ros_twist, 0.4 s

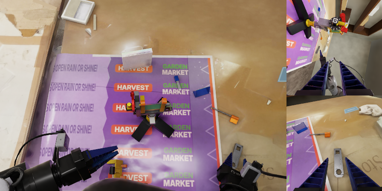R 293 -301 45, 86 -16 -49, -21 -98 -4, 47. L 213 91 209, 64 -75 -16, 27 2 96, 32. Camera 153 -4 862, 34 7 -94, 21 -98 0

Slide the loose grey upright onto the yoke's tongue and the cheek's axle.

right_twist: {linear: {x: -0.007, y: -0.006, z: -0.030}, angular: {x: -0.05, y: -0.05, z: 0.00}}
right_gripper: {position: 0.046}
left_twist: {linear: {x: 0.000, y: 0.000, z: 0.000}, angular: {x: 0.00, y: 0.00, z: 0.00}}
left_gripper: {position: 0.032}
